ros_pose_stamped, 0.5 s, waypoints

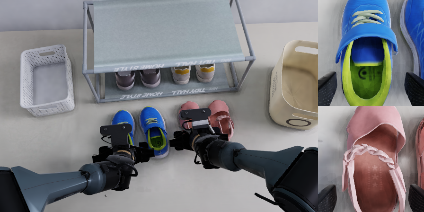R 297 -96 35, 48 5 -88, 11 -99 0, 81. L 250 108 49, 50 6 -87, 11 -99 0, 82. Camera 9 8 855, 43 0 -90, 0 -100 0
right_pose: {position: {x: 0.2974, y: -0.0958, z: 0.0349}, orientation: {x: -0.967, y: -0.052, z: -0.249, w: 0.014}}
right_gripper: {position: 0.0811}
left_pose: {position: {x: 0.2496, y: 0.1075, z: 0.0493}, orientation: {x: -0.964, y: -0.053, z: -0.258, w: 0.015}}
left_gripper: {position: 0.0822}

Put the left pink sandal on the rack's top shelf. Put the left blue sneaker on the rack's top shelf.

right_pose: {position: {x: 0.3055, y: -0.0952, z: 0.0236}, orientation: {x: -0.966, y: -0.055, z: -0.251, w: 0.011}}
right_gripper: {position: 0.0822}
left_pose: {position: {x: 0.2539, y: 0.1123, z: 0.0314}, orientation: {x: -0.965, y: -0.055, z: -0.257, w: 0.022}}
left_gripper: {position: 0.0834}
